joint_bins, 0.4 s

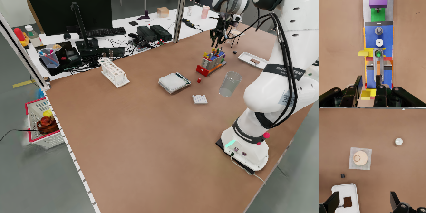R joints 4 0 -4 -91 -1 96 1, 579 -529 483, 12 -2 -99, 0 -100 2, 88. L joints -28 26 -16 -97 10 122 40, 515 104 193, 2 1 -100, -100 -7 -2, 28. Camera 4 1103 672, 47 -47 -75, -64 -76 8

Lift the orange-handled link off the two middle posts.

128 128 128 128 128 128 128 253 126 132 128 124 129 135 126 80
